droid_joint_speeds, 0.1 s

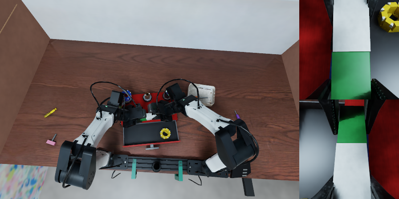R joints 33 97 58 -30 -41 -62, 235 35 107, -13 69 -71, 98 20 1, 30. L joints -10 75 36 -34 40 64, 221 108 95, 13 -66 -74, -98 -20 1, 30. Camera -15 52 931, 38 1 -92, 7 -100 1

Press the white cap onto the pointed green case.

[0.03, 0.01, 0.00, 0.02, 0.02, 0.03, 1.00, 0.00, 0.00, 0.00, 0.00, -0.01, 0.00, 1.00]
